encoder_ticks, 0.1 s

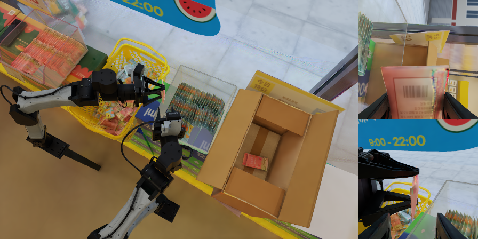R joints -12 47 60 -17 -48 5, 272 -242 513, 82 58 -4, 57 -81 -13, 42. L joints -56 113 119 -16 -1 -92, 334 -187 503, 56 -81 -18, 13 -13 98, 48. Camera 25 -426 1208, 32 17 -93, 46 -89 -1
1907,2579,2727,1859,1504,2107,42,1407,3337,3400,1864,2038,1000,48

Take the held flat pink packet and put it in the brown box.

1907,2579,2727,1859,1504,2107,44,1408,3342,3421,1860,2033,1002,44
